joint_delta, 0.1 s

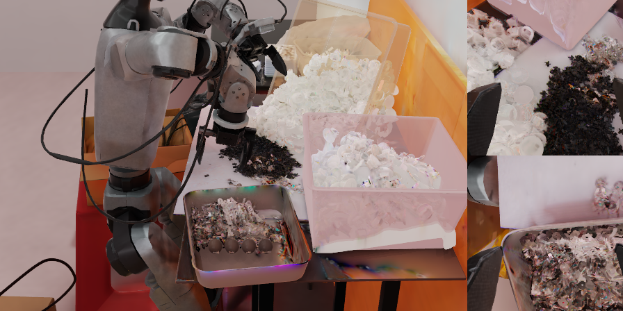R joints -111 -85 112 -43 57 46 46, 154 -156 105, -20 16 -97, 98 -1 -20, 70. L joints -17 62 21 -42 -64 72 -29, 258 119 170, 52 -67 -53, -78 -62 2, 70. Camera 189 -1215 698, -1 88 -48, 100 1 0

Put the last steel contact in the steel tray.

R500503499499506500498501 L500500500500500500500501
